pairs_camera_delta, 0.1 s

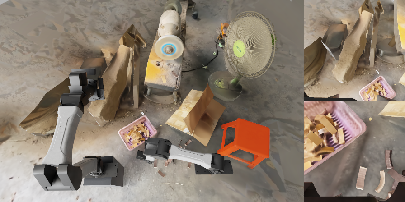R -2 405 1264, 7 -14 99, 100 3 -6, 48. L -286 -33 816, -5 -31 95, 100 -2 4, 73. Camera 1402, 2 -49 -87

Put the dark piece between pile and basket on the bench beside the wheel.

R: position x=+21 y=+5 z=+18 rotation rx=+1.5 ry=+3.3 rz=+2.8 grip=-1 | L: position x=+0 y=+0 z=+0 rotation rx=-0.1 ry=+0.0 rz=+0.0
